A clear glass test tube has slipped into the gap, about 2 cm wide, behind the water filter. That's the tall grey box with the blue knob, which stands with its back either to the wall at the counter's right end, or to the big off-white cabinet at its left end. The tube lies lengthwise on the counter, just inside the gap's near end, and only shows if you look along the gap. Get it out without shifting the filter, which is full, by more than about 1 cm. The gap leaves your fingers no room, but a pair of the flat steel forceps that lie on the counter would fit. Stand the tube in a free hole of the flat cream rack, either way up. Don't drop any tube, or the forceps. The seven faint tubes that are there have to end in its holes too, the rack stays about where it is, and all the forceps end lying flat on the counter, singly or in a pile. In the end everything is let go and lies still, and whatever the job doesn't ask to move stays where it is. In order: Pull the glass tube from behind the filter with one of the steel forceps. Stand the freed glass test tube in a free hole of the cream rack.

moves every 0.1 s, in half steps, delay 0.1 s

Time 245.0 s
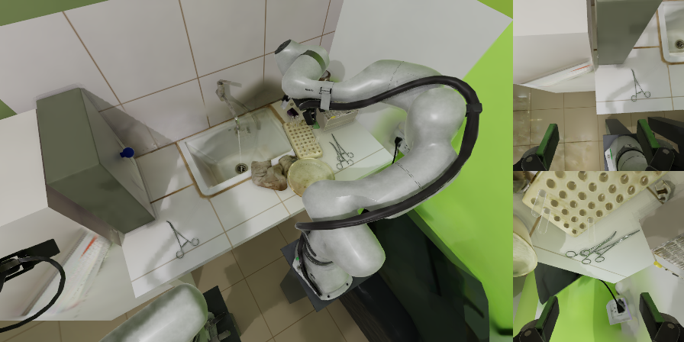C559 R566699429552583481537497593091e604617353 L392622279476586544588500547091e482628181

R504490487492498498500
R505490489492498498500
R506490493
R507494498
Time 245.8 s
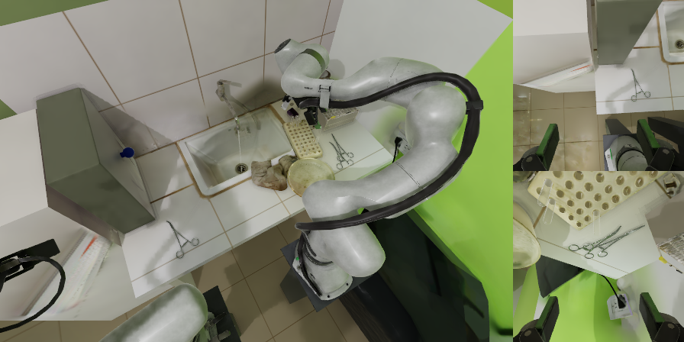C559 R567698427553582479536501593091e602614352 L392622279476586544588500547091e482628181

R497502503
R497502503
R496504501
R496504501
R496504501
R496502501
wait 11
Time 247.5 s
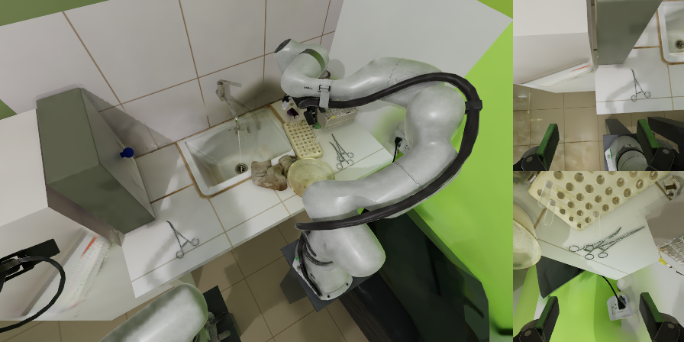C559 R567698428553582479536501593091e602615352 L392622279476586544588500547091e482628181

hold
hold
hold
hold
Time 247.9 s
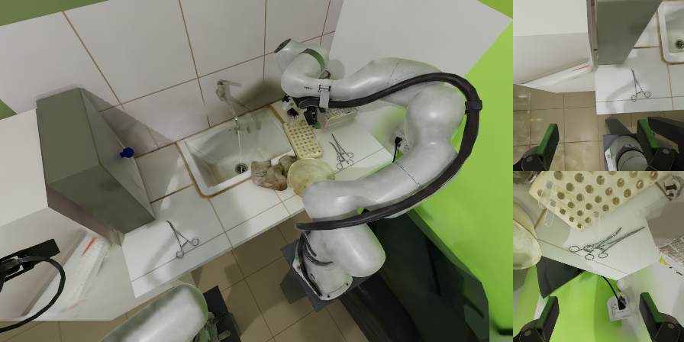C559 R567698428553582479536501593091e602615352 L392622279476586544588500547091e482628181

done
